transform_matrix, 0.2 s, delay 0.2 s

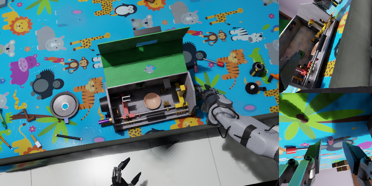R 592 -294 281, 73 -3 -68, 17 98 14, 37. L 280 70 306, 67 -74 -11, -52 -35 -78, 99. Camera 105 84 1605, 35 -6 -93, -17 -99 0
right matrix: -0.663 0.171 0.729 0.592 0.220 0.975 -0.028 -0.294 -0.716 0.142 -0.684 0.281; gripper: 0.037
left matrix: -0.532 -0.522 0.666 0.280 -0.578 -0.351 -0.737 0.070 0.619 -0.777 -0.115 0.306; gripper: 0.099

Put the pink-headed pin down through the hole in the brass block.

right matrix: -0.653 0.136 0.745 0.622 0.134 0.989 -0.063 -0.296 -0.746 0.059 -0.664 0.276; gripper: 0.038
left gripper: 0.100
